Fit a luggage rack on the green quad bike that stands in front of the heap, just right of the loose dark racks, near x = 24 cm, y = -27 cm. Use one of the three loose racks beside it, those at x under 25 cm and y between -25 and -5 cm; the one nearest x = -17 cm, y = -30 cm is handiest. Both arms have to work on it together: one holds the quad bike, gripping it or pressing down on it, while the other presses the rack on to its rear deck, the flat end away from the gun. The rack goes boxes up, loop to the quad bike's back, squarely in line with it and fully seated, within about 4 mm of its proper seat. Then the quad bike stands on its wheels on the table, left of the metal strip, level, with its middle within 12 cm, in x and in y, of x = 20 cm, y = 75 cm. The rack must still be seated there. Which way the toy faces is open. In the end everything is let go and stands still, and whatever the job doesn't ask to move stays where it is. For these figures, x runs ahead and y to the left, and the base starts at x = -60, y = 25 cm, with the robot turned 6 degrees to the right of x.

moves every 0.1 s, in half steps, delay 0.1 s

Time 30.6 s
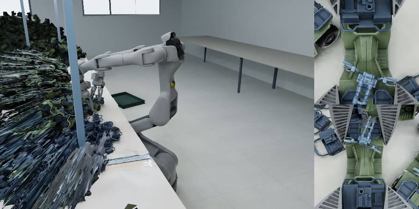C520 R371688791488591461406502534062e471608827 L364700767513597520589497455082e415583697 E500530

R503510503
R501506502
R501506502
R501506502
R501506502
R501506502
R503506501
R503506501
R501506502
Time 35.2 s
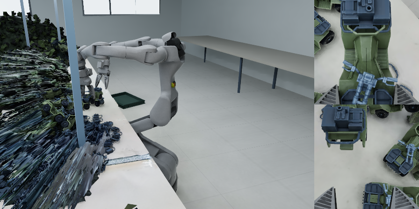C520 R380669811490591461405503532084e480592842 L372672755513597520590497457082e419561679 E500530

B483513517
B483513517
B482513517
B482513517
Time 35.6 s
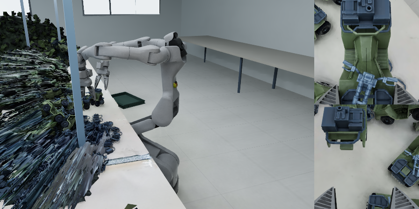C520 R380669804491591461404503528084e479592838 L374672748512597520592497460082e424561673 E500530

B482513517
B482513517
B483513518
B483513518
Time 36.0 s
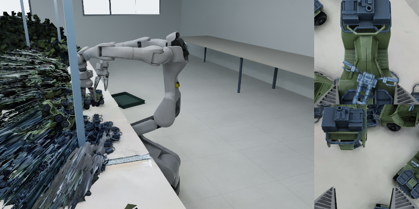C520 R381669797492591460403503525084e478592835 L377672741512597521593497464082e430561668 E500530

B483513518
B483513517
B482513517
B482513517
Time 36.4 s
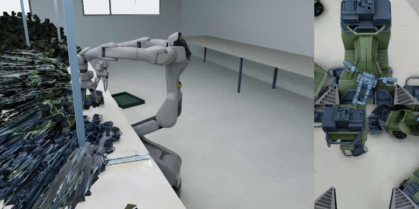C520 R382669791494591460402503522084e478592831 L380672734511597521594497467082e435561663 E500530

B482513517
B482513517
B482514517
B483514517
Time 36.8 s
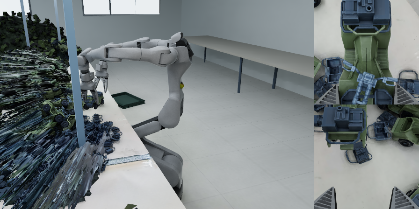C520 R384669784495591460402503518084e478592828 L383672727510597521595497470082e441561658 E500530

B483514517
B483513517
B482513517
B482513517
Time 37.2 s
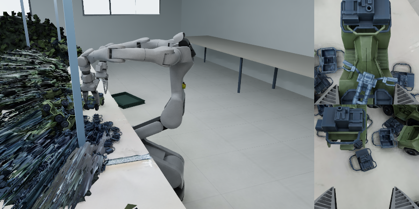C520 R385669777497591460401503515084e478592824 L387672720509597522596497474082e447561653 E500530

B482513517
B482513517
B482513517
B483513518
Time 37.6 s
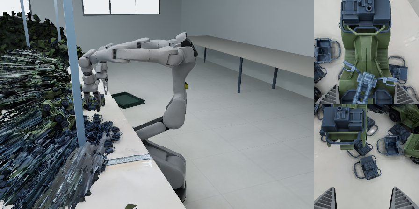C520 R387669771498591460401503512084e478592821 L390672714509597522597497477082e452561649 E500530

B483514518
B483514518
B483514517
B482513517
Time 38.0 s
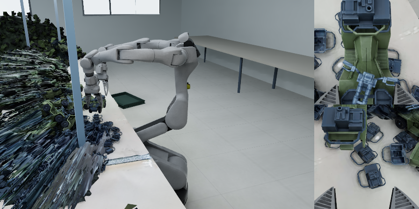C520 R389669763500591460400503508084e478592817 L394672706508597522598497481082e459561644 E500530

B482513517
B482513517
B482513517
B482514517
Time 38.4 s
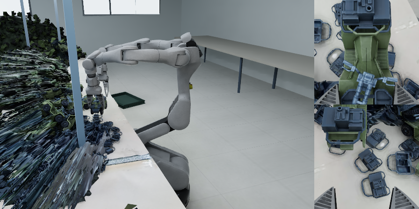C520 R391669757501591460400503504084e478592813 L399672700507597523599497484082e465561640 E500530

B483514517
B483514517
B483514517
B482514517
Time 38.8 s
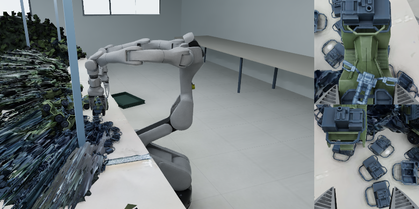C520 R393669750502591460400503501084e479592810 L403672694506597523599497487082e472561636 E500530

B482513517
B482513517
B482513517
B483514517
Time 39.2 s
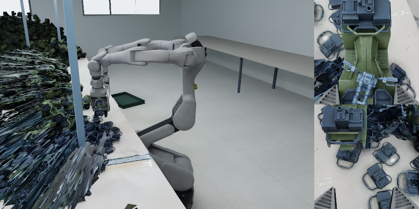C520 R396669744504591460400503498084e479592807 L407672689505597523599497490082e478561633 E500530

B483514518
B483514518
B482514518
B482514517
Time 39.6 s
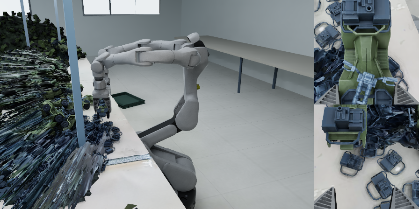C520 R399669737505591460400503494084e480592803 L413672682505597523600497494082e485561629 E500530

B482514517
B482514517
B483514517
B483514517
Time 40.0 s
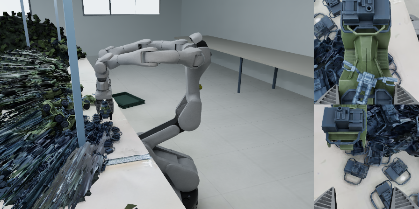C520 R402669731507591460401503490084e481592799 L418672676504597523600497498082e492561626 E500530

B483514517
B482513517
B482513517
B482513517
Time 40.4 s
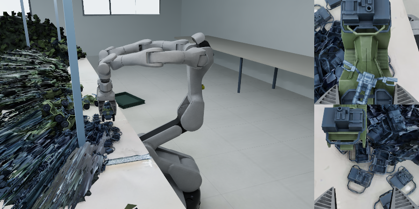C520 R405669725508591460401503487084e482592796 L423672671503597523600497501082e498561623 E500530

B482514517
B483514517
B483514517
B483514518
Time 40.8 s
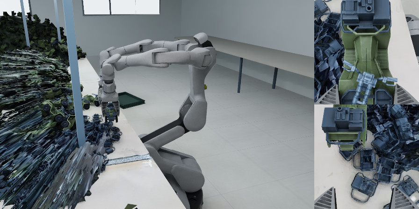C520 R409669719509591461401503483084e483592792 L429672665502597524600497505082e507561620 E500530

B483514518
B482514517
B482514517
B482514517
